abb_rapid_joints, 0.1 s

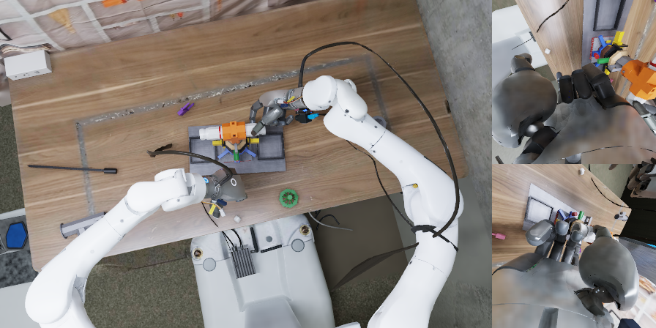R joints 22 -46 -75 -88 31 -39 54, 566 -63 246, -55 57 -61, -68 11 72, 32, tips -50 -138 239, -48 -182 239, -11 -127 172, 11 -127 167, 23 -134 139. L joints -28 56 92 -115 8 -27 -47, 379 62 197, -5 34 -94, 43 -84 -33, 61, tips -80 130 220, -80 205 221, -32 148 127, -13 151 125, 2 166 111. Camera 290 20 1384, 16 -3 -99, -21 -98 0
T_ROB_R: MoveAbsJ [22.4,-46.4,-75.4,-88.1,30.6,-38.5,54.4], vmax, fine, tool0;
T_ROB_R: g_MoveTo 31.6;
T_ROB_R: Set_thumb [-49.7,-138.3,239.1];
T_ROB_R: Set_index [-48.4,-182.4,239.1];
T_ROB_R: Set_middle [-10.8,-127.2,172.5];
T_ROB_R: Set_ring [10.7,-126.6,166.7];
T_ROB_R: Set_little [22.8,-133.9,139.4];
T_ROB_L: MoveAbsJ [-28.5,55.5,91.6,-114.9,8.0,-27.4,-46.8], vmax, fine, tool0;
T_ROB_L: g_MoveTo 61.0;
T_ROB_L: Set_thumb [-80.2,129.9,220.2];
T_ROB_L: Set_index [-80.2,204.8,221.4];
T_ROB_L: Set_middle [-32.0,147.9,127.4];
T_ROB_L: Set_ring [-13.1,150.7,125.4];
T_ROB_L: Set_little [1.9,165.8,111.3];

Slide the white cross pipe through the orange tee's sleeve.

T_ROB_R: MoveAbsJ [21.7,-47.6,-75.0,-88.7,31.1,-37.4,53.6], vmax, fine, tool0;
T_ROB_R: g_MoveTo 0.0;
T_ROB_R: Set_thumb [-49.7,-138.2,239.2];
T_ROB_L: g_MoveTo 62.8;
T_ROB_L: Set_thumb [-79.9,130.6,220.3];
T_ROB_L: Set_index [-80.0,204.3,221.5];
T_ROB_L: Set_ring [-13.1,150.7,125.3];
